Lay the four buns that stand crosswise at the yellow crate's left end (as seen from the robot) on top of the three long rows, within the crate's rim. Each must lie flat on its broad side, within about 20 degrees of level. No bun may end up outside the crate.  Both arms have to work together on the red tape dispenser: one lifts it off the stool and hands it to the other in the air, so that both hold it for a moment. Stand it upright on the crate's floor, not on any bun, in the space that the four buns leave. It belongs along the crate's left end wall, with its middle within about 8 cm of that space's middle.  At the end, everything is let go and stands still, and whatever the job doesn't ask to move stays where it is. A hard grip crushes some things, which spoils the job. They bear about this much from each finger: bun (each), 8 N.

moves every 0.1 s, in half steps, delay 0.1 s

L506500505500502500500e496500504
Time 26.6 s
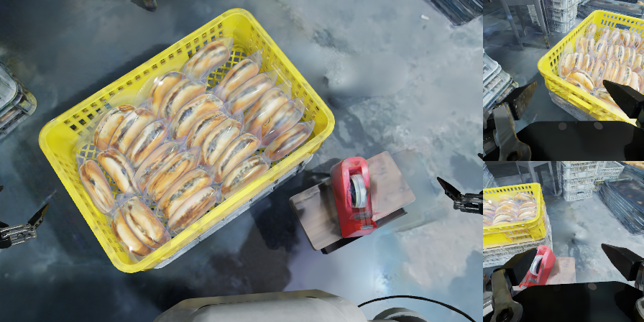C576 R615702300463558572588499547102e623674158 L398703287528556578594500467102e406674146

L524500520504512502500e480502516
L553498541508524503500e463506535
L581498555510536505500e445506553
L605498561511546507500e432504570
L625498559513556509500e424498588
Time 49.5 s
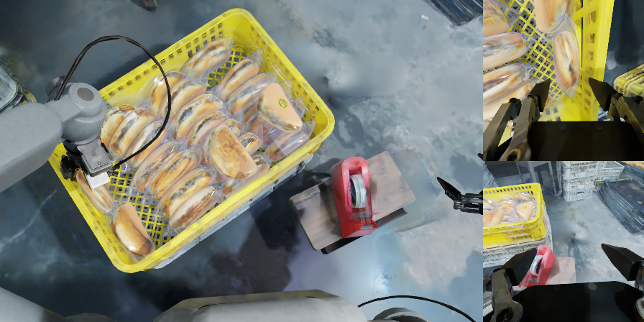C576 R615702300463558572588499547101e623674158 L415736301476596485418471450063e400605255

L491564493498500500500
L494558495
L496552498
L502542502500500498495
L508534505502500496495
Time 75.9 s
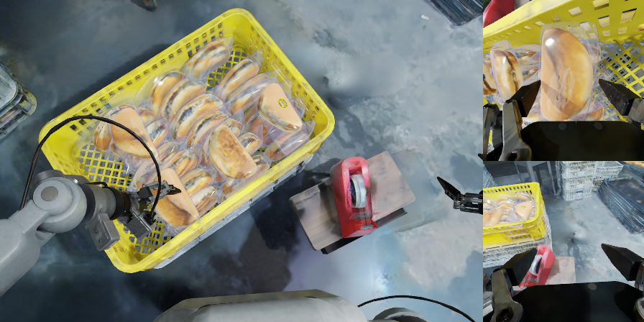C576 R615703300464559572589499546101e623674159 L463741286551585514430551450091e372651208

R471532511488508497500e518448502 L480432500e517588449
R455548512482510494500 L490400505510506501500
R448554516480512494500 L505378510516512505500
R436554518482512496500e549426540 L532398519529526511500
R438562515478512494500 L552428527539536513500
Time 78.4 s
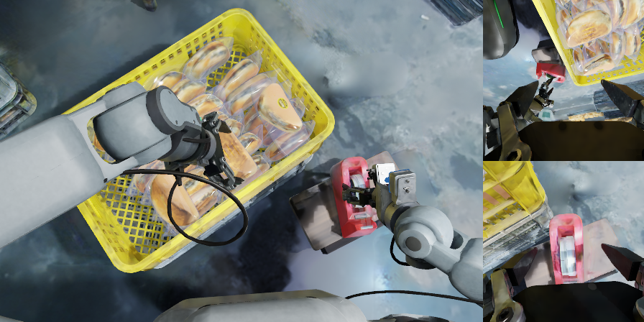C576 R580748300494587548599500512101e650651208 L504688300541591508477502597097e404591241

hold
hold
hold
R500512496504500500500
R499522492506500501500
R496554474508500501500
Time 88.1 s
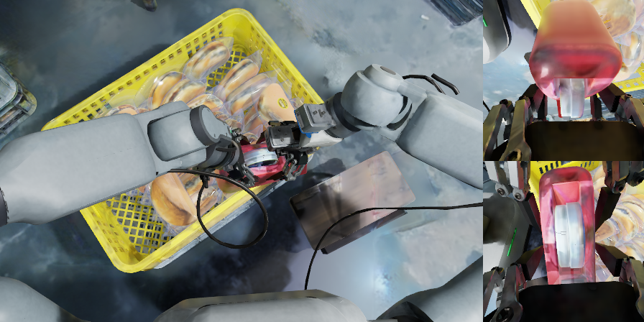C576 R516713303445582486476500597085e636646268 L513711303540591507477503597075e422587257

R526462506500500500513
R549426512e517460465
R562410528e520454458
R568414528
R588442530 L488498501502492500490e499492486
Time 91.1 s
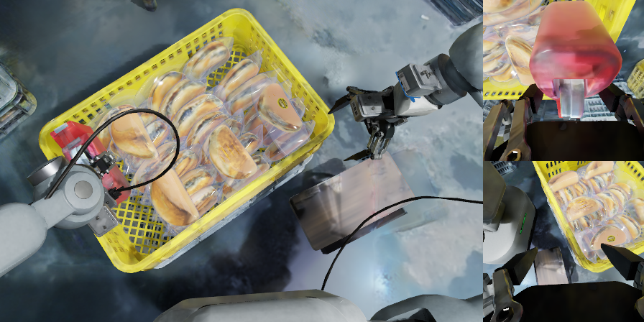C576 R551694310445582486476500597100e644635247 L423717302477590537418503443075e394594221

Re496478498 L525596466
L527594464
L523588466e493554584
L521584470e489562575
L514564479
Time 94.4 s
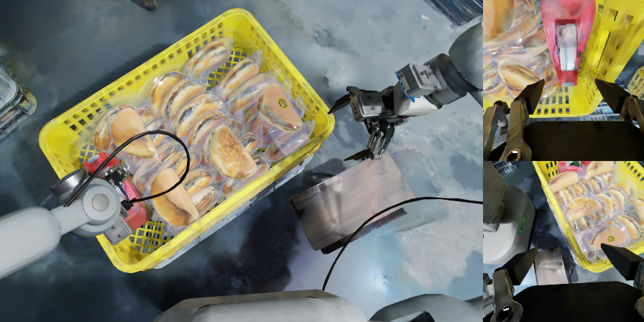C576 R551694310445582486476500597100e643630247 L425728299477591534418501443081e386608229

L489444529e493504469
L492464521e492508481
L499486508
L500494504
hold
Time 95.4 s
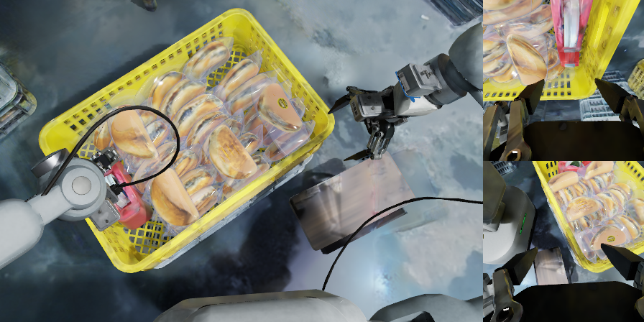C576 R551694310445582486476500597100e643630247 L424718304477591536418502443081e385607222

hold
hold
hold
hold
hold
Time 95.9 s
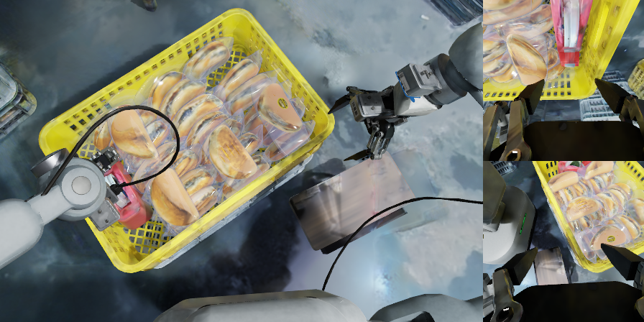C576 R551694310445582486476500597100e643630247 L424718304477591536418502443081e385607222

hold
hold
hold
hold
hold
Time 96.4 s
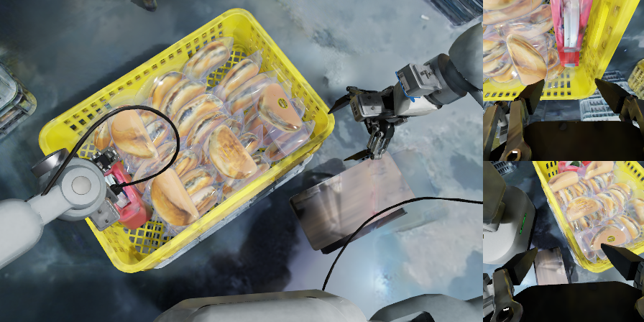C576 R551694310445582486476500597100e643630247 L424718304477591536418502443081e385607222

done
